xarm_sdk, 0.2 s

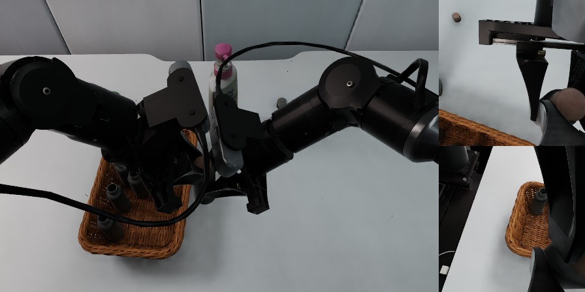R 229 25 260, -13 75 -65, 99 17 -1, 30. L 227 36 304, 16 -57 -81, -96 -29 1, 23. Camera 3 2 696, 55 1 -84, 0 -100 -1
right.set_servo_cartesian([229.3, 25.3, 259.9, -179.1, -49.3, 99.0])
right.set_gripper_position(256)
left.set_servo_cartesian([226.6, 36.0, 304.5, 179.1, -36.2, -72.8])
left.set_gripper_position(197)

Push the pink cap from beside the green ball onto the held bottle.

right.set_servo_cartesian([231.2, 24.7, 259.9, -179.2, -49.3, 98.7])
right.set_gripper_position(153)
left.set_servo_cartesian([227.2, 38.6, 299.6, 179.3, -35.4, -72.5])
left.set_gripper_position(106)
